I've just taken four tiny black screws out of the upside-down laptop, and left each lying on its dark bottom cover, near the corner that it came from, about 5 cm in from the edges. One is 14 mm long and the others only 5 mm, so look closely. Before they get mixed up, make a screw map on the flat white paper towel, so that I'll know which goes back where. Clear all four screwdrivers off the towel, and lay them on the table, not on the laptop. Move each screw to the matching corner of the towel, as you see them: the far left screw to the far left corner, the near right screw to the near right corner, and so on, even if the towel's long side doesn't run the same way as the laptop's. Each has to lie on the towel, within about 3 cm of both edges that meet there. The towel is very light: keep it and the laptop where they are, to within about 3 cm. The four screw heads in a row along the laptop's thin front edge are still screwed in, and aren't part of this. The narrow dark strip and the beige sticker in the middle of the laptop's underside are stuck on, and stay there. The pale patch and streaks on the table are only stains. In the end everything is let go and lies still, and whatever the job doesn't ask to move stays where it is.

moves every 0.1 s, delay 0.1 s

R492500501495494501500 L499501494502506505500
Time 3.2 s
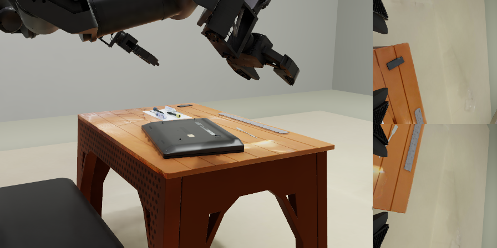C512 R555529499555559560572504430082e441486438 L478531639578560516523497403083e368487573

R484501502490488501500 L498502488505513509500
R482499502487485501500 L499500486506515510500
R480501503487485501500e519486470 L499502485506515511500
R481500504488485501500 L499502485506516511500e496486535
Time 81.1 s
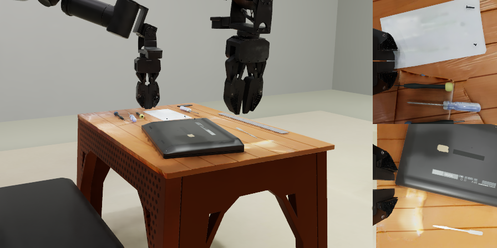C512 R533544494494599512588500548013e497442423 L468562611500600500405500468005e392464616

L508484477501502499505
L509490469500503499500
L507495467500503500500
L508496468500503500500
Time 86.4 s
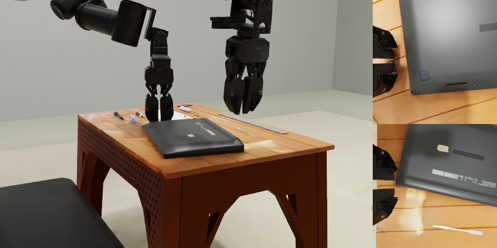C512 R533544494494599512588500548013e497442423 L481565560500600500401500484006e412475593

L501500499
hold
hold
L500497500500500500504
L500493500
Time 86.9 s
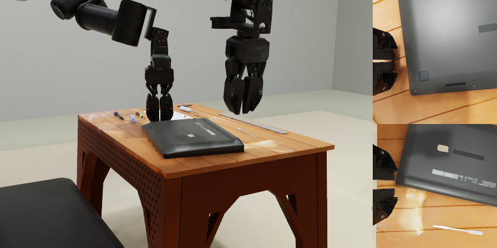C512 R533544494494599512588500548013e497442423 L482565560500600500401500484004e412475593

L500494501
L500498502
hold
hold
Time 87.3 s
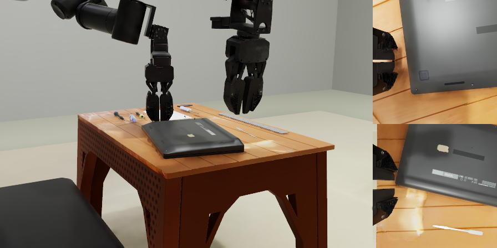C512 R533544494494599512588500548013e497442423 L482563560500600500401500484004e412475594

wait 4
L500490501
L500479501
L500474509500498499500
L498475516
L496485526500497499500
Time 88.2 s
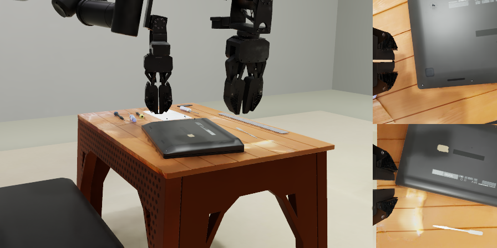C512 R533544494494599512588500548013e497442423 L481555562500600500401500483004e411473598

L496493530500497499500
L493500532500497500500
L492503531500497500500
L491504531
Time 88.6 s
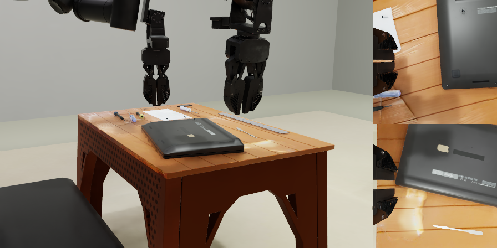C512 R533544494494599512588500548013e497442423 L478553574501600500402501479004e406470605

L492504531500497500500
L492504532500497500500
L492504532500497501500
L491505533500497501500
